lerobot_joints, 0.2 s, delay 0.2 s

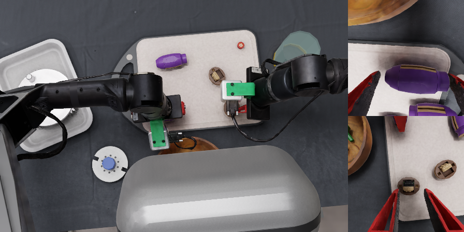R joints 17 133 -51 -26 -61 0, 332 -133 82, 5 43 -90, 99 -12 0, 34. L joints -14 161 -67 29 86 87, 335 47 31, 0 -10 -100, 2 100 -10, 90. Camera 154 39 1038, 17 -2 -99, -12 -99 0
{"right_j1.pos": 17.4, "right_j2.pos": 133.2, "right_j3.pos": -50.9, "right_j4.pos": -25.7, "right_j5.pos": -61.4, "right_j6.pos": 0.3, "right_grip.pos": 37, "left_j1.pos": -14.0, "left_j2.pos": 161.0, "left_j3.pos": -66.8, "left_j4.pos": 29.3, "left_j5.pos": 86.3, "left_j6.pos": 86.9, "left_grip.pos": 99}

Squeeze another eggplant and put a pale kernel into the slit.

{"right_j1.pos": 15.3, "right_j2.pos": 133.3, "right_j3.pos": -51.5, "right_j4.pos": -27.5, "right_j5.pos": -61.3, "right_j6.pos": -0.2, "right_grip.pos": 37, "left_j1.pos": -14.0, "left_j2.pos": 161.5, "left_j3.pos": -67.1, "left_j4.pos": 29.3, "left_j5.pos": 86.4, "left_j6.pos": 87.0, "left_grip.pos": 100}
